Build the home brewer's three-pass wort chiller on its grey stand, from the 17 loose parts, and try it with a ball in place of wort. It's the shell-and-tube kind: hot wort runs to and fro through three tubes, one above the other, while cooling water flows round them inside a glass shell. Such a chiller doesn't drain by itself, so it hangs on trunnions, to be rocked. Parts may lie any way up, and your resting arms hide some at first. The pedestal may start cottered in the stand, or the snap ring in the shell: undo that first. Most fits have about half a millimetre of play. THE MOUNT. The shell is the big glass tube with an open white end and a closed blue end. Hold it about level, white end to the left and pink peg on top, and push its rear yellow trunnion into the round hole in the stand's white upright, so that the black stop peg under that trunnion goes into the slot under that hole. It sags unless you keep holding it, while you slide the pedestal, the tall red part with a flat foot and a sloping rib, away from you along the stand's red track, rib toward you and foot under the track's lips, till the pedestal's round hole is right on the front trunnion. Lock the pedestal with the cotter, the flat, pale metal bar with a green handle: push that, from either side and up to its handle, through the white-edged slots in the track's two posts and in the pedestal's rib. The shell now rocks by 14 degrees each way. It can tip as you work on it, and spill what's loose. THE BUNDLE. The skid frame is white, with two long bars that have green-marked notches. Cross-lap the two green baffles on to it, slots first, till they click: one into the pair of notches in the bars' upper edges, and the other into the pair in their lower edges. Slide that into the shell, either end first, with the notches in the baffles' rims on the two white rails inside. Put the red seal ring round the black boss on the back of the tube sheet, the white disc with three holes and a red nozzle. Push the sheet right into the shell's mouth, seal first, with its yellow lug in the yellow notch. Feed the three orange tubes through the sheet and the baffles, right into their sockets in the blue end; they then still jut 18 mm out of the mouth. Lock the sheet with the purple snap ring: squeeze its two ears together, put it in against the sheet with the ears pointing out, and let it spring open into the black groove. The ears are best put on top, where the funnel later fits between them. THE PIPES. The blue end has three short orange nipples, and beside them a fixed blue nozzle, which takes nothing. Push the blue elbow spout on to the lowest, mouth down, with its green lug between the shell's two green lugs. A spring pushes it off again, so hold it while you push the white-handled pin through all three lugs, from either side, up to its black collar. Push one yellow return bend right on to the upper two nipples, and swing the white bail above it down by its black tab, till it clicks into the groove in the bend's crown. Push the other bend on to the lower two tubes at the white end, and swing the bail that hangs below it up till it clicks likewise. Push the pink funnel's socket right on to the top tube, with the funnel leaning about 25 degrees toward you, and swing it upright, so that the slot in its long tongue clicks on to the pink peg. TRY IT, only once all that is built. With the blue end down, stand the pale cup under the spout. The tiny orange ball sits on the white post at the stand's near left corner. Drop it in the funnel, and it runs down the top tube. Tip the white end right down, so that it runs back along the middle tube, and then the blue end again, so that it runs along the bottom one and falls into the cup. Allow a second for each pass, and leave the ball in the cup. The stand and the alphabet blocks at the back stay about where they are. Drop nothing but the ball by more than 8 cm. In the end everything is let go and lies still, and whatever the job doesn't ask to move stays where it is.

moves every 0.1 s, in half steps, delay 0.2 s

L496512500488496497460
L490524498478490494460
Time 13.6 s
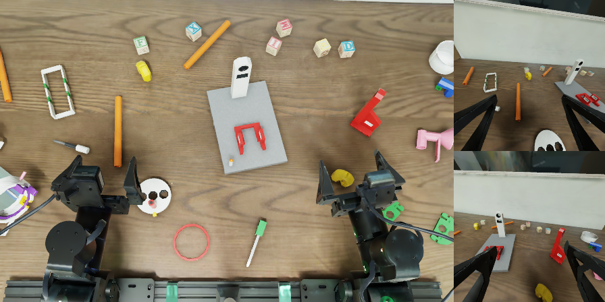C572 R560664302487507599599490514101 L455675305511518598599490491100

L486528498472486493475
L481510498477482492493
L479502497479480492500
L478504494478480494500
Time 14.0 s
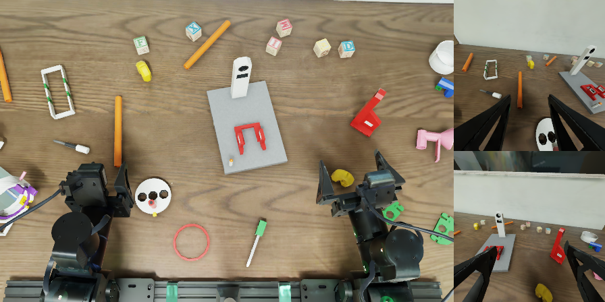C572 R560664302487507599599490514101 L453685303506538592599487499055

L475508492475476497500
L473512492472474498500
L467518485466468502500
L461522479460464505500
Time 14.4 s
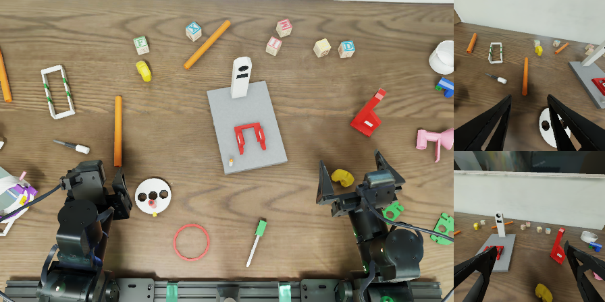C572 R560664302487507599599490514101 L450692300499555584599488509055

L447522466449454518500
L436522458440448529500
L426502456440446547500
L421484462444446562500
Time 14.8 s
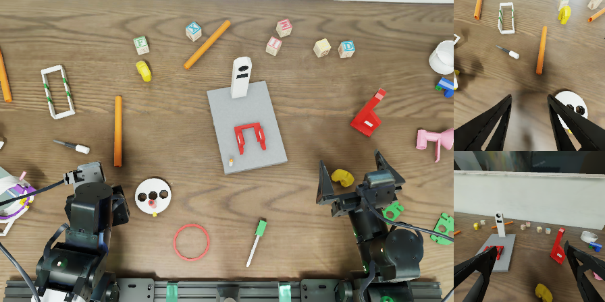C572 R560664302487507599599490514101 L443703289476585547595510530055

L424456482456458579500
L428438501464468589500
L440424529472488597500
L452418550476504602500
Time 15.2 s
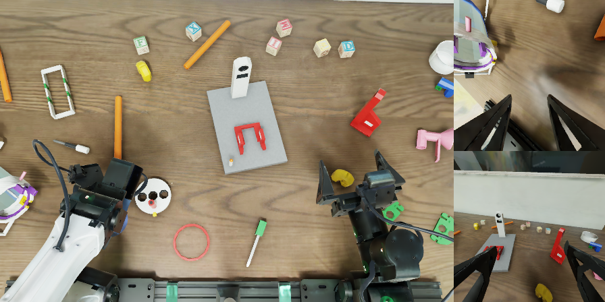C572 R560664302487507599599490514101 L432704279441581506578555530055

L462430575489516588500
L468444591501522572500
L468466571511520543500
L465482545511514523500
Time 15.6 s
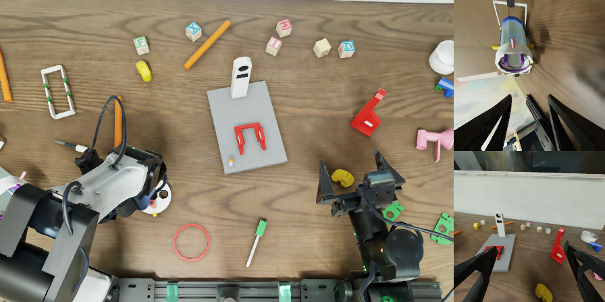C572 R560664302487507599599490514101 L423696283411545494545589510055

L473488525510510511500
L481486511500508509500
L491484509501506507500
L493486510504506506500
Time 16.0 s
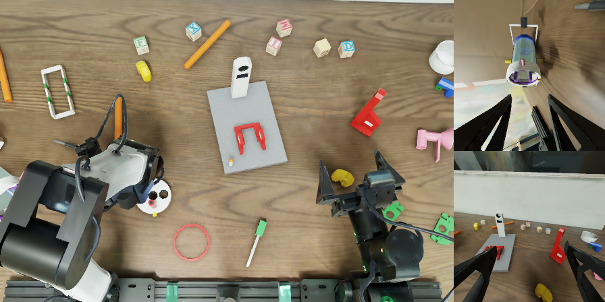C572 R560664302487507599599490514101 L418695287408538499538592511055

L496488509505504504500
L494488508505504504500
L496490505
L498494504
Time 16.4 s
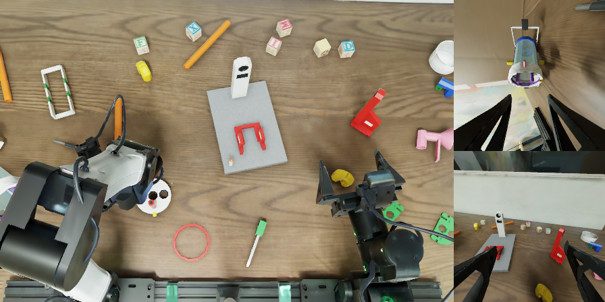C572 R560664302487507599599490514101 L418694288407537501537592511055

hold
hold
hold
hold
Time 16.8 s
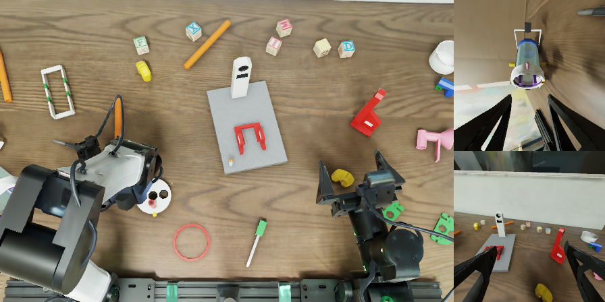C572 R560664302487507599599490514101 L417694288407536502536593511055

L487504498
L474506499
L463504498
L459502498491504505500
L461502499487506505500
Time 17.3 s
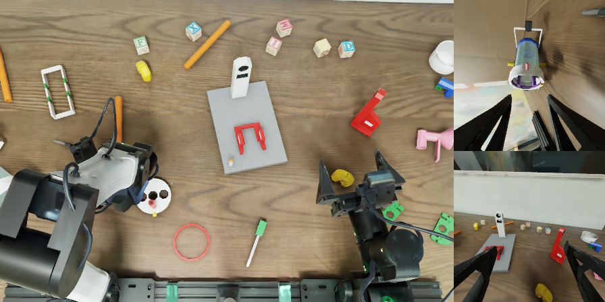C572 R560664302487507599599490514101 L414695289407537502537591517055

L464502496481506507500
L473500496480506506500
L479502497480506504500
L484500497483504503500
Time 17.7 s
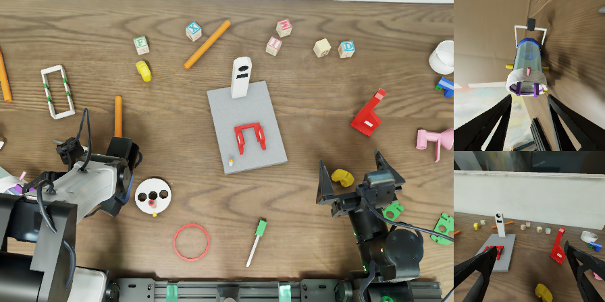C572 R560664302487507599599490514101 L408697289407537503536591518055

L486500498486504502500
L489500499488502501500
L492500498490502502500
L494500499493502501500
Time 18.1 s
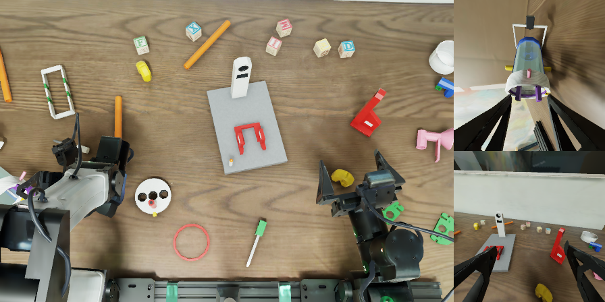C572 R560664302487507599599490514101 L406697288407536502536592513055

hold
hold
hold
hold
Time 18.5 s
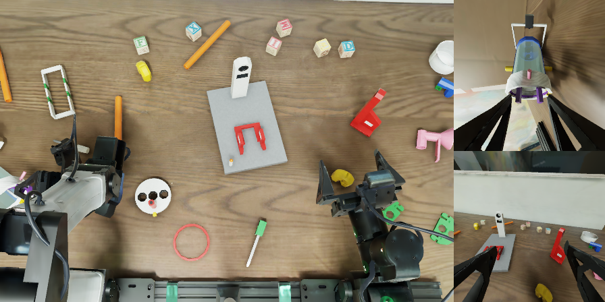C572 R560664302487507599599490514101 L405697288407536502536593512055

hold
L500500500499500502460
L500500500500500500460
L500500500500500500466
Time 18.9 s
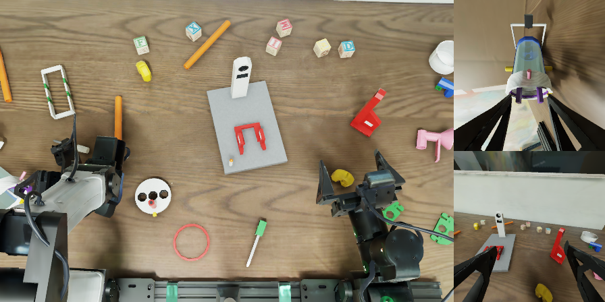C572 R560664302487507599599490514101 L405697288407536502536593510034

L500502500500500500483
L500502500500500500487
L500502500500500500487
L500500500500500500487
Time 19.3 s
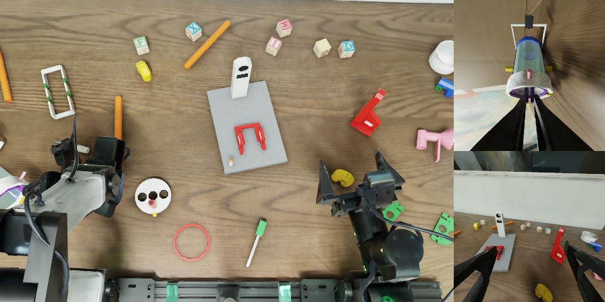C572 R560664302487507599599490514101 L405697288407536502536593511014

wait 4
L506500510
L513498519500504500490
L513498524
L513496524
L506496512504500502490
L501496503
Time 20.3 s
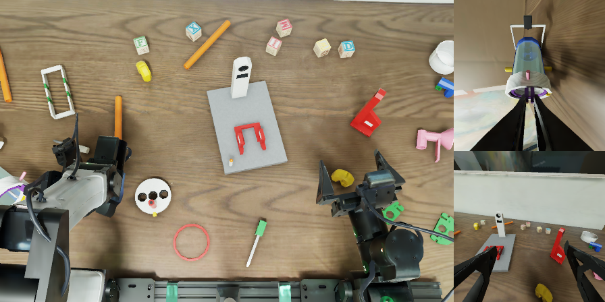C572 R560664302487507599599490514101 L405697289407536502536593509014

L498496504
L499496502
L501496503
L502496501
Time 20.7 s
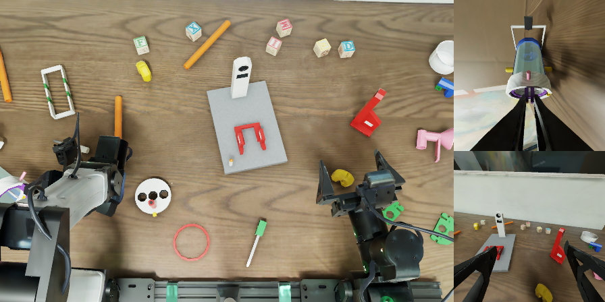C572 R560664302487507599599490514101 L405697289406535502535593510014

L502498501
L502498501
L502498501
hold
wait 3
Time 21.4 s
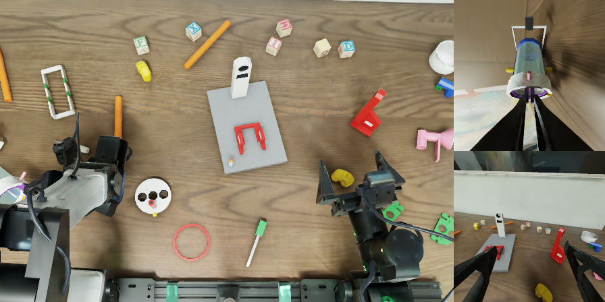C572 R560664302487507599599490514101 L405697289406535503535593510014

L506506501500500496490
L512512503500500491490
L514510504501500489490
L513510506502500490490
L512508508504500491490
L511508510506500492490
L512506508504500491490
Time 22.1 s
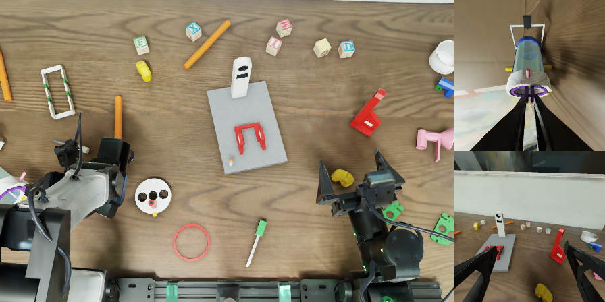C572 R560664302487507599599490514101 L406697288407536503536593509014

L512506508504498491490
L513506506504498491490
L513506506506498492490
L515504510508498493490
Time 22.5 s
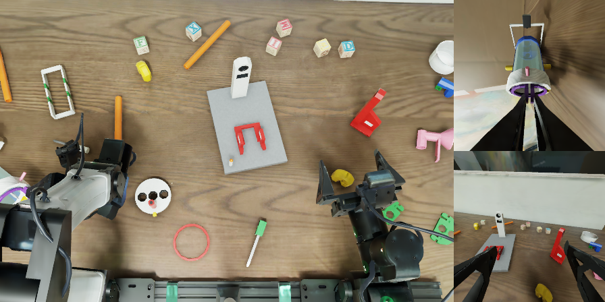C572 R560664302487507599599490514101 L407697287407536502536593507014

L515504510508498493490
L515504511508498493490
L514506509507498494490
L506500510506498496490
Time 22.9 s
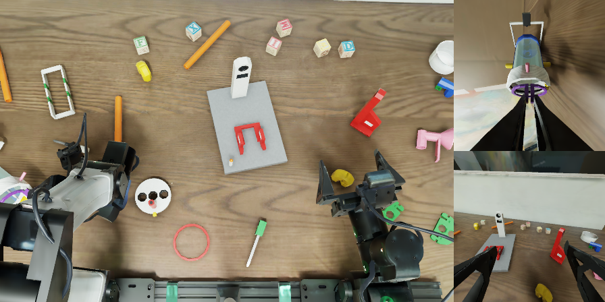C572 R560664302487507599599490514101 L408696286407536503536593508014

L500496509506498501490
L499496511
L499496511
L501498512
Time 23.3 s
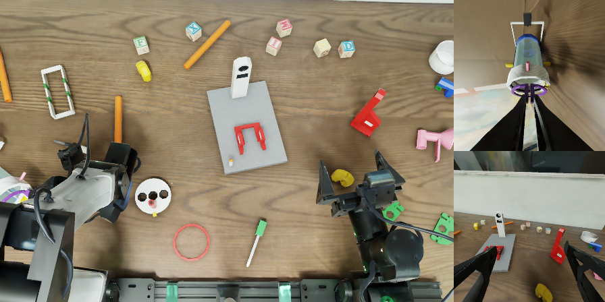C572 R560664302487507599599490514101 L408696286407536503536593509014

L502498510
L502498510
L502498510
L501498512
L501500507
L500500504
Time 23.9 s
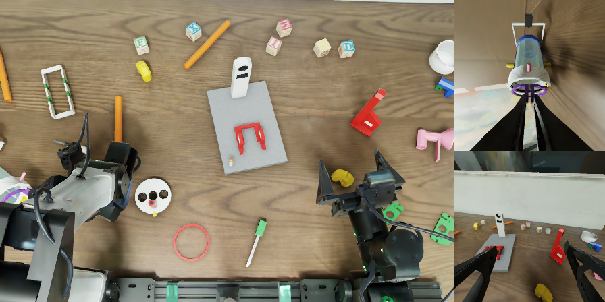C572 R560664302487507599599490514101 L408696287407536503536593511014

hold
hold
hold
hold
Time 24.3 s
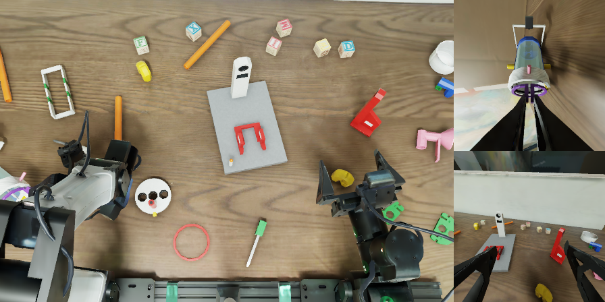C572 R560664302487507599599490514101 L409696287407536503536593511014

hold
L510498494
L518498486
L528512487474502485490
L536528490452504471490
L544544492427510452490
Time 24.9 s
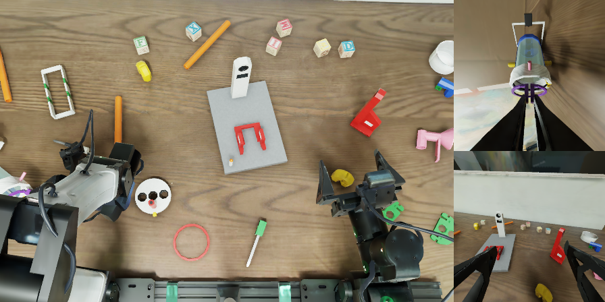C572 R560664302487507599599490514101 L410695285406535501535594504014

L548558487409516439490
L560560486400528430490
L569560484396536424490
L580554485399546419490
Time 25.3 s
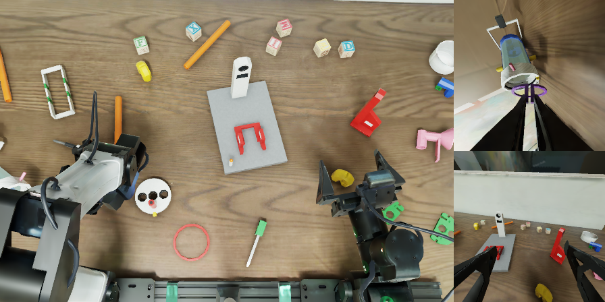C572 R560664302487507599599490514101 L417698285416554491554579471014

L587550488403554414490
L587540490420556418490
L582532490431554421490
L568524488449542436490
